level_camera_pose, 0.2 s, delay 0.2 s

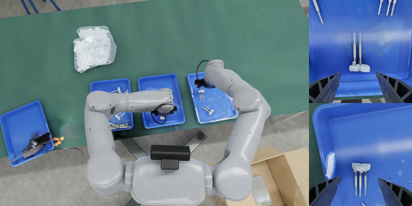R 298 1193 511, 0 100 8, 100 0 -1, 52. L 53 1205 342, 0 100 0, 99 0 12, 52. Camera 1268, 0 94 33, 100 0 0
R575798378500600508600500499052 L513801335500600500599500512052

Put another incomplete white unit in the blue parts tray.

R575798378500600507600500499053 L514803335500600500599500512053
